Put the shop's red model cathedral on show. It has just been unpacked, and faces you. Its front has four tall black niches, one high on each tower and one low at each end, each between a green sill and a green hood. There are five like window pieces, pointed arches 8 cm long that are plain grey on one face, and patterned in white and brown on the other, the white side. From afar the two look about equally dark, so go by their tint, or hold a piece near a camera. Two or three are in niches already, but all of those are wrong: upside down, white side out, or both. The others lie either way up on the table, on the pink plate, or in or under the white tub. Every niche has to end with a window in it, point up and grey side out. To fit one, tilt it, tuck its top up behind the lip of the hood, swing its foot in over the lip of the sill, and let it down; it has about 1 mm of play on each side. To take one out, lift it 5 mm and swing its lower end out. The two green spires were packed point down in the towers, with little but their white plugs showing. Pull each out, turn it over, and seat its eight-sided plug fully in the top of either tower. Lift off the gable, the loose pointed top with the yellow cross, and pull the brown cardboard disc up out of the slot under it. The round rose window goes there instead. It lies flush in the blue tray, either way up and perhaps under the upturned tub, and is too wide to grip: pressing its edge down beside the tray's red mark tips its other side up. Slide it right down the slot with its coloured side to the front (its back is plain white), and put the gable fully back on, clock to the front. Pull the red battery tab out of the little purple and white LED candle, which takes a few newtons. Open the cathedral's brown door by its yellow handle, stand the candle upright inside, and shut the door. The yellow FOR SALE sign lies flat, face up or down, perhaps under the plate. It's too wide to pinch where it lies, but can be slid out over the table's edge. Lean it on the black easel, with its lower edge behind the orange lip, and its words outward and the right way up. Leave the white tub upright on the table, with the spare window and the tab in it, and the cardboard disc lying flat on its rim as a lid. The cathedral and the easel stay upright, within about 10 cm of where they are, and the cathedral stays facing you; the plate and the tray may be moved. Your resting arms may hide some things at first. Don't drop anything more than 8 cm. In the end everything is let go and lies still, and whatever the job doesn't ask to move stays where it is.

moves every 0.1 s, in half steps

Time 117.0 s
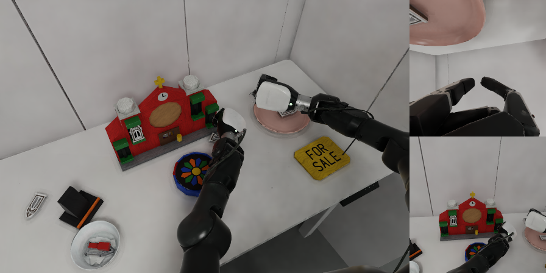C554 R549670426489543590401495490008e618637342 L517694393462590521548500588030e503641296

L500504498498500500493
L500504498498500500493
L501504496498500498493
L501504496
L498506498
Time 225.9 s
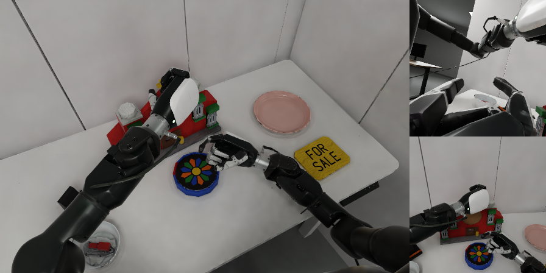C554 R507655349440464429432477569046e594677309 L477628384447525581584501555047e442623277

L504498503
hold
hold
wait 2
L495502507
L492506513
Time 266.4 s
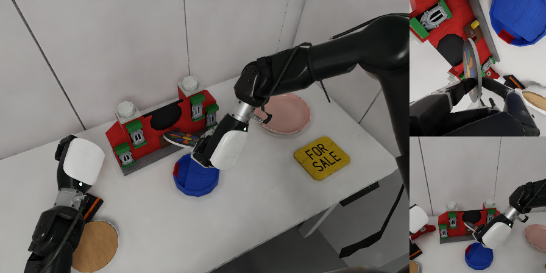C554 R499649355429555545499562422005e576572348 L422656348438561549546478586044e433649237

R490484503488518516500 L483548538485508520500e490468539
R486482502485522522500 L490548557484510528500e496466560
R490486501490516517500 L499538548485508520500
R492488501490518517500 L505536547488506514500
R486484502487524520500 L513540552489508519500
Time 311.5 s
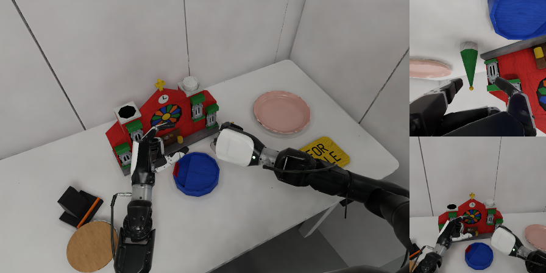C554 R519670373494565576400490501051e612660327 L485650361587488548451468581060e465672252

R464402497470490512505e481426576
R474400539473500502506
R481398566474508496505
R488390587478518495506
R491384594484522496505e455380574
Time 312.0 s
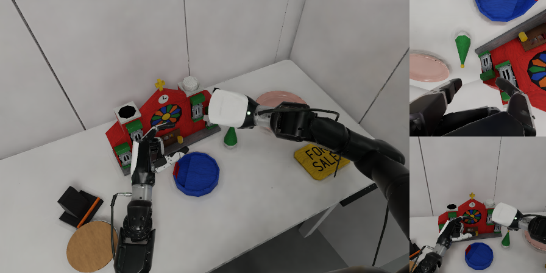C554 R516654379497583556400492506053e605645342 L485650361587488548451468581060e465672252

R488382587486522496506e457374565
R490380585488524496505
R473386577490524497505
R454392566490522497505
R428436538494510497500e415418516
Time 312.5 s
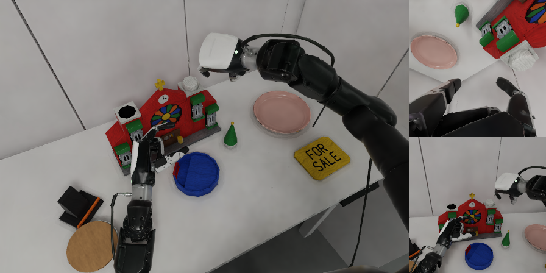C554 R512630399512589544404500528056e591620353 L485650361587488548451468581060e465672252

R413476516502500498500e423448505
R414506506
R427524500502496498500
R442528498504496501500
R452528495504496501500
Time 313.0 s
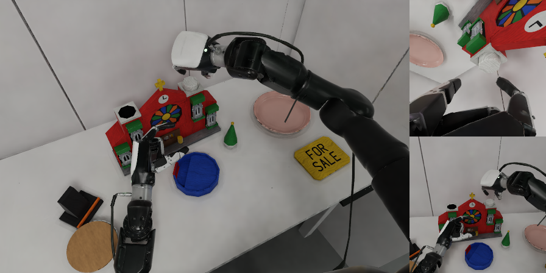C554 R496632401513587547403500525056e578615353 L485650361587488548451468581060e465672252

R460526494502496500500
R470518496e484494498
R484516502e494492499
R495514509
R497512510
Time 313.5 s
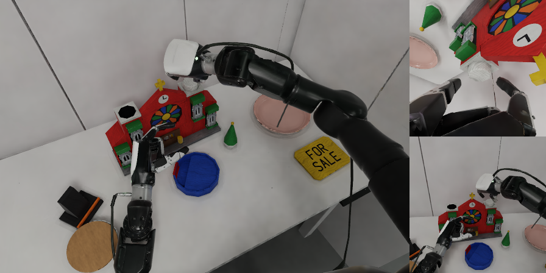C554 R492637401512587549403501524056e575615352 L485650361587488548451468581060e465672252

R499514508
R499514506
R499516506
R499514506
R498508502e504492503
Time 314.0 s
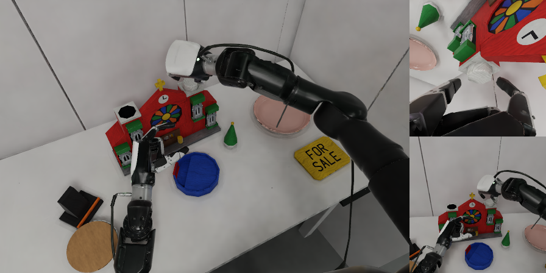C554 R492639403512587548403500524056e575616352 L485650361587488548451468581060e465672252

R496504499e504490503
hold
R498492502
R498492502
hold
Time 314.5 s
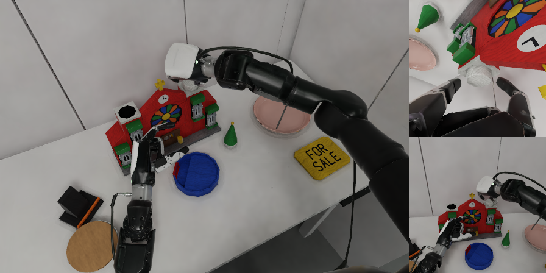C554 R492641402513587548403501524056e575615352 L485650361587488548451468581060e465672252

hold
hold
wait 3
R499510504
R501516508
R501522510
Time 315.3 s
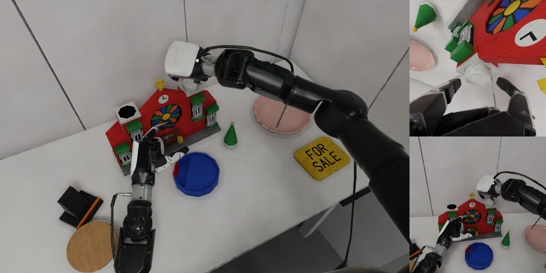C554 R492641404511587548403499524056e575615352 L485650361587488548451468581060e465672252

R501518504
R502518502
R499516504
R501518506
R503522507
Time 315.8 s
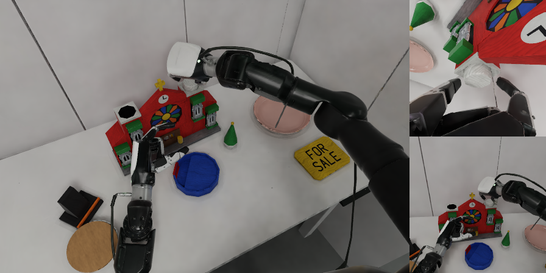C554 R492643406511587548403499525056e575616352 L485650361587488548451468581060e465672252

R502518502
R500514498500498498462e502494502
R499508496502498498462e502492502
R500504498503500496483
R502508498501500496485
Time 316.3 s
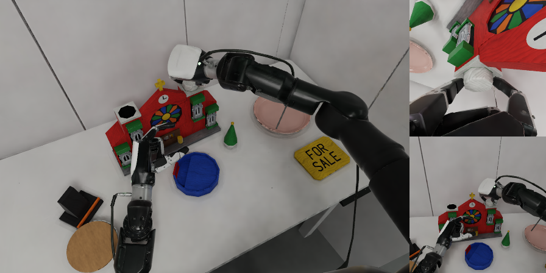C554 R493645406511587548403499524043e576616352 L485650361587488548451468581061e465672252

R501504496500500498485
R500502498500500498485
R500504498
R500504498
hold
R502504498
R502504498
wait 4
R500474498 L481506477498494488500
R502450498 L462510454495486475500
R502454500 L467516459495486481500
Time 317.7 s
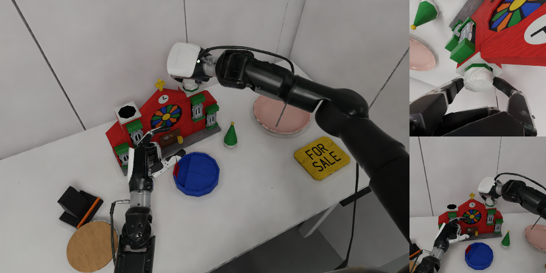C554 R493642405513587548403501525043e575614352 L481650357584480551445473579061e466675247

R500450502 L471512451497488481500
R498446502 L472498440501490476500
R495446503 L472494440505490478500
R495436505 L480490443507494477496
R497430504 L486472443514498470500
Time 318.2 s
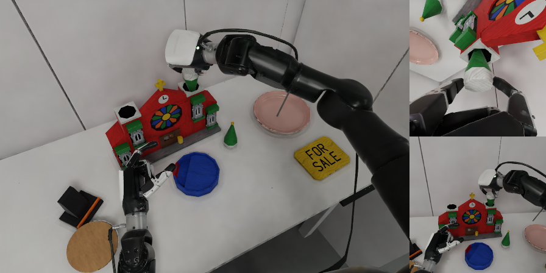C554 R493632405514587548403502524043e575607353 L476648345575463555436482575061e470680236

R499420504e500440502 L482470453515498466500
R497416504e500434500 L475480464511500463500
R510420501498500514490 L473486488507502463500
R519432493488500527490 L471484502509504463500
R532442486481500534490 L472470528513506465500
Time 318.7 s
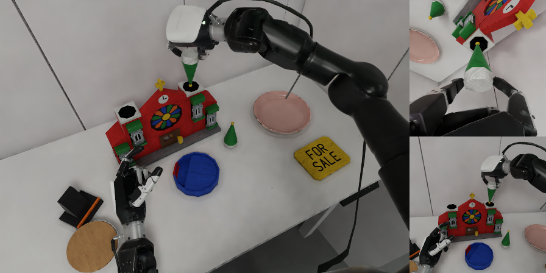C554 R494617402504591542403494523043e579599354 L469643340560437550434496575061e475682234

R536448485477500535490 L470458552515508466500
R535454483479498533490 L477446563514506474500
R531460480479498531490 L485438566515504482500
R522472485484498524490 L493448551512504488500
R519478482484496524490 L511452538507504495500
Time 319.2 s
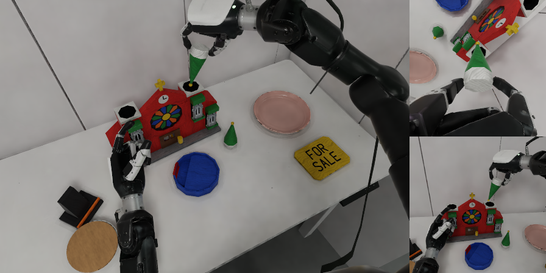C554 R501609397483595525406477523043e590602355 L464633352549423541436501577061e476679248

R514478472480492529490 L526452528
R509486467477490533490 L522468517
R504496470477490533490 L515480506
R496512469475488533490 L508494503
R488522468473488531490 L504500503
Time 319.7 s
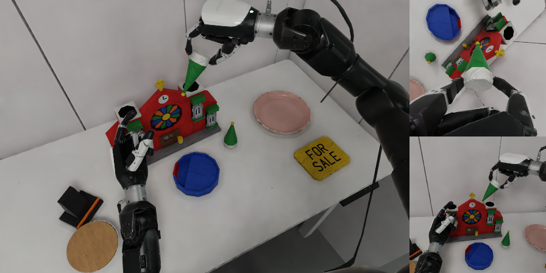C554 R501609388459591503411459521043e596612354 L466628354549423540437500577061e476677252

R484528471473490531490e511558491 L504500503
R480532471473490533490 L504500503
R480534473473492533490 L504500503
R481536475473494533490
R481532475473496535490
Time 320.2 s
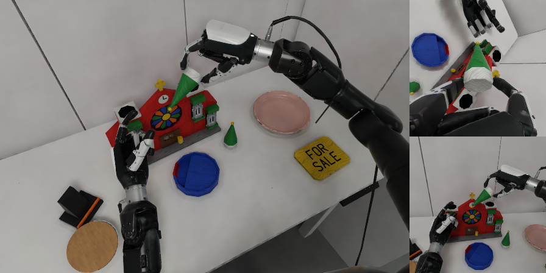C554 R497616381438576482422443525043e597626351 L467628354549423540437500577061e476677252

R483530475473498537490
R485526478473502537490
R487522478473504535490
R489512476473506535490
R489506476473508537490
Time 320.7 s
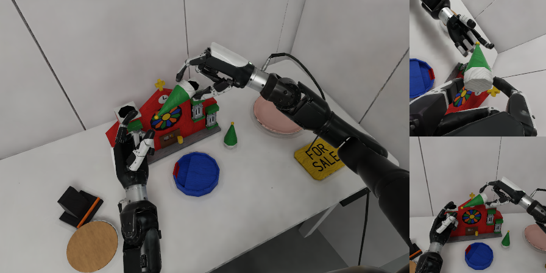C554 R493621375420552470440430539043e595643344 L467628354549423540437500577061e476677252

R486500472473508537490
R480500469473508535490
R471504466471508534490
R464506467471508534490
R462514468471506530490
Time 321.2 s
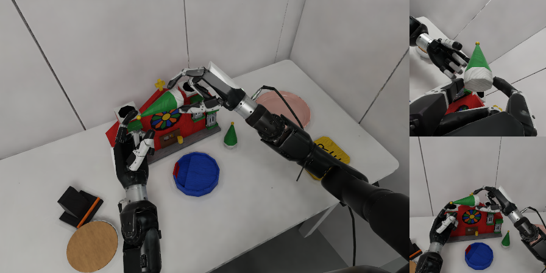C554 R487621368409525466460427555043e588657334 L467628354549423540437500577061e476677252

R465516477472506524490
R472514484477506521490
R479512491482506516490
R484510496484506512490
R488508498488504510490
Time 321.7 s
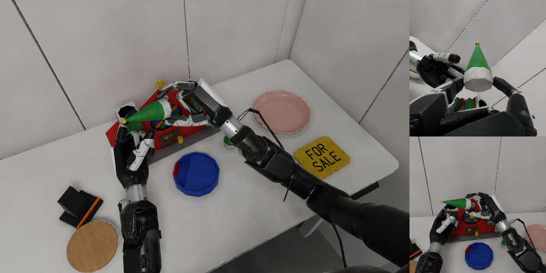C554 R480624362406506465471432568043e579665325 L467628354549423540437500577061e476677252

R490508499489504509490
R492508501491506509490
R492506499491506509490
R492506499491504509490
R496502501493504507490
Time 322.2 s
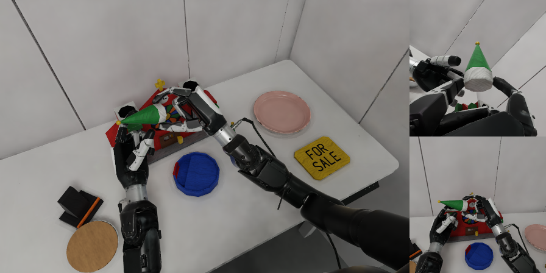C554 R477626360406498467476436573043e575668320 L467628354549423540437500577061e476677252

R499500504495504503490
R503498507
R503498508
R503498508
R503496508
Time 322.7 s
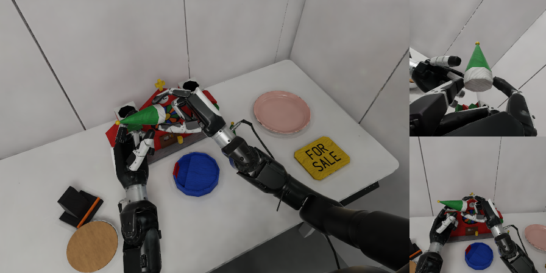C554 R477626360406497467477437574043e574668319 L467628354549423540437500577061e476677252

R503498507
R501500504
hold
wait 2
L507490505
L515482508498498502500
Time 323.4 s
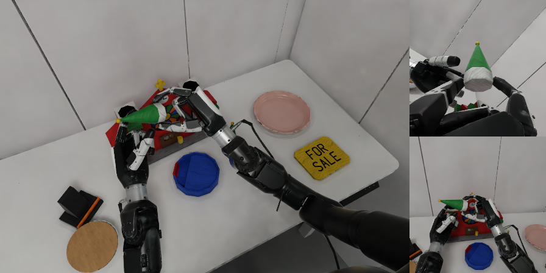C554 R477626360405496468478437574043e574668319 L467628355549423541436501577061e477677253

L521474511
L521470509502498500500
L513480506502498500460
L508490503500500500460
L502498500500500500484
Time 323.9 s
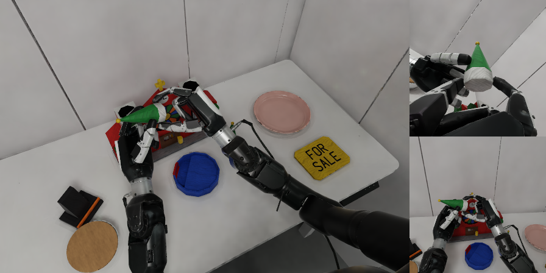C554 R477626360405496468478437574043e574668319 L470624357549424542435500576036e478677255

L502500500500500500486
L500500500500500500486
L500500500500500500486
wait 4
R500500500500498500529
R500500500500498500529
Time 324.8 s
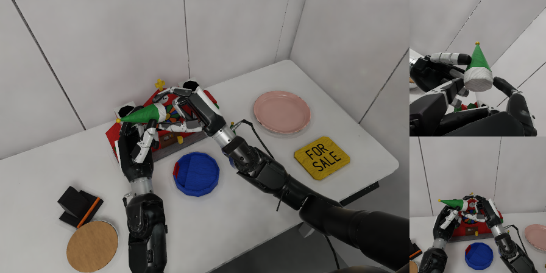C554 R477626360405496468478437574050e575668319 L470624357549424542435500576036e478677255

R518500505500498500517
R533500511500500500505
R538500514
R535502513
R527502508
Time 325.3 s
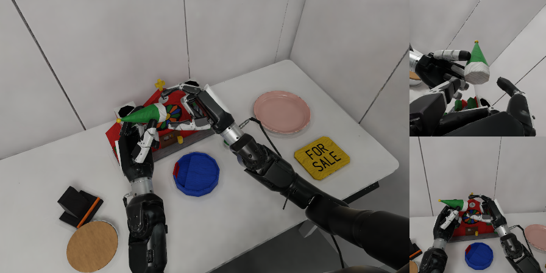C554 R482626363405496469478437574058e579669320 L470624357549424542435500576036e478677255

R523500505
R520500505
R518500505
R518500503
R518498503
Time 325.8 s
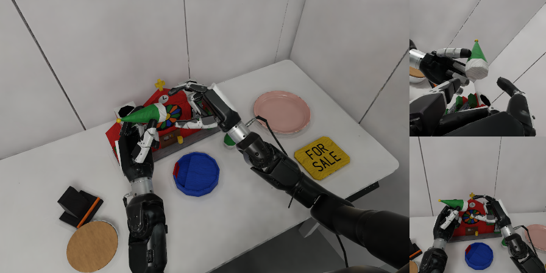C554 R486626364405497469478437575058e582669320 L470624357549424542435500576036e478677255

R514498502
R508498499
R505498497
R503498496
hold
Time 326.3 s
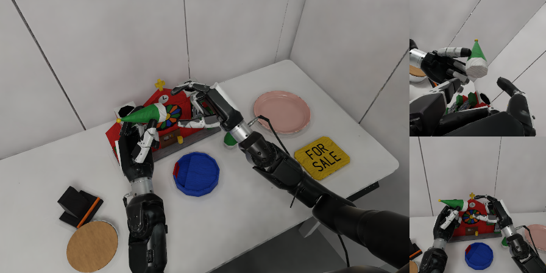C554 R488627365405497469478437575058e583669320 L470624357549424542435500576036e478677255

hold
hold
hold
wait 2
R521518511502496488500 L484496500500504514490
R541538522504490474500 L468494499498506528490
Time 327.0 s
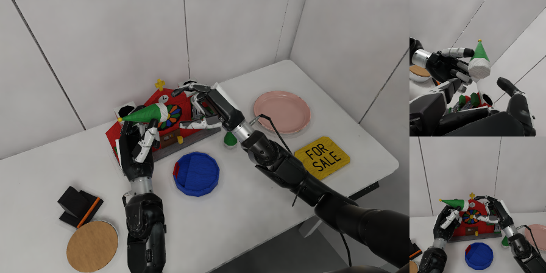C554 R489628364406500465472438573058e586668322 L471623357554426541437497578036e476676255

R542538528504494474500 L462494501498504526490
R548540529504494474500 L452492499496502528490
R553546524502490470500 L454488499496504530490
R546542519502490474500 L458488498498504528490
R550540529501494476496 L458486500496504526490
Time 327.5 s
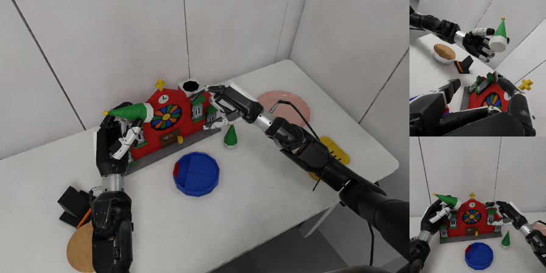C554 R501636369412520458454444569058e601663328 L462622357570440539443486581036e461669254

R552544534500494474500 L457488502494504527490
R555542536500496474500 L455488502494504529490
R558538545499500476500 L456488508492502527490
R556536544499504476500 L457488516488500527490
R558538549497506475500 L461488521486500526490
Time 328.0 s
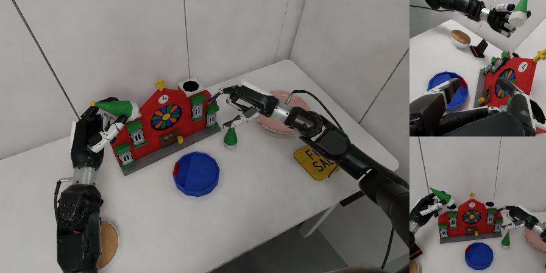C554 R514646377418536455443455568058e611657332 L454620359582459540449480584036e449660255

R540526534498504484500 L470488514494500517490
R540528534496506483500 L475496519492494515490
R545532537495506479500 L480510527486490516490
R555538542493506475500 L479512531483488518490
R542526534497506481500 L481504520490492511490
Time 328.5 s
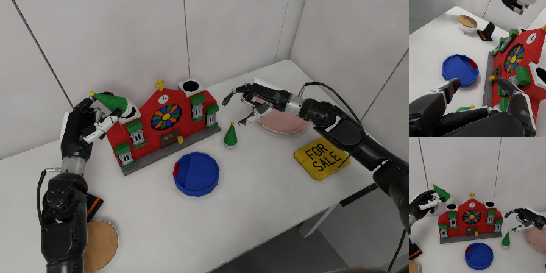C554 R524652385423547457439466571058e618651334 L450622364584475547448481583036e444653257

R538530534497508481500 L484502516490496513490e473464502
R541540536495508477500 L483508518485496518490e467454503
R547550539492508473500 L479510521483496522490
R537558540492506469500 L483506532483498522490
R523568538493504467500 L492508545481500522490
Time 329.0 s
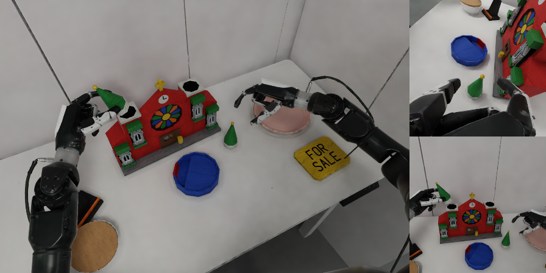C554 R533663392432559457437482575058e620646337 L447626370586494551448485584036e439644260

R512562530494504473500 L500506544481502520490
R493564519493500475500 L501500547483502518490e490434541
R479568509493496475500 L501498549483500518490e494432544
R469566504495494477500 L498498546483498518490
R473544502496496485500 L496490532490498513490
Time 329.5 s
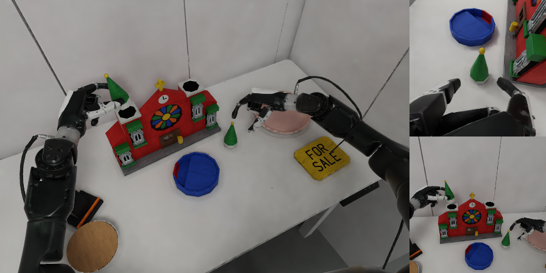C554 R532677396444569454434497575058e614644340 L447629379585513551450491586036e438632268

R475532494499498494500 L498494528492498513490
R477528489 L503504525490498515490
R478528485 L503506523490498513490
R486522488 L502500514495500507490e500468512
R493514493 L503504505501500504490e494484499
